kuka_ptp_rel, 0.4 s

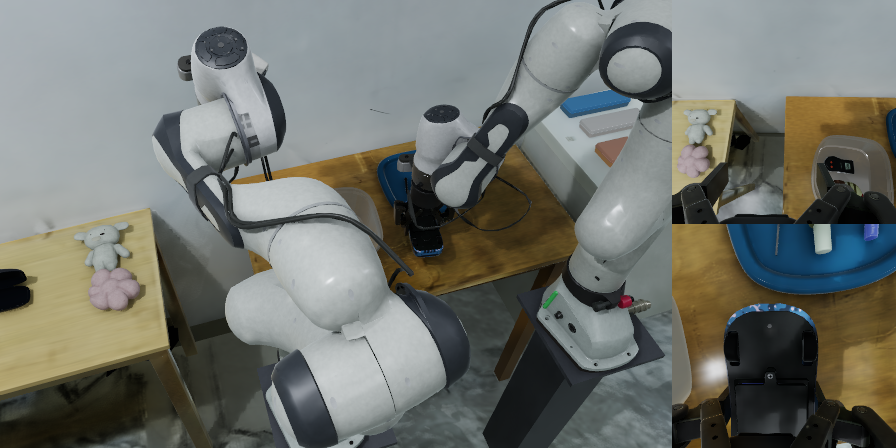R joints 23 3 18 -159 2 160 51, 287 -51 63, -2 0 -100, -20 -98 0, 71. L joints 5 -65 6 -162 1 126 7, 354 361 413, 50 0 -87, 2 -100 1, 87. Camera -513 416 1164, 61 -19 -77, -30 -95 0

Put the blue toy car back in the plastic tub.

R: PTP_REL {A1 1.13, A2 2.07, A3 1.30, A4 8.85, A5 -1.30, A6 -7.09, A7 3.54}
R: GRIP(31.6)
L: GRIP(87.8)
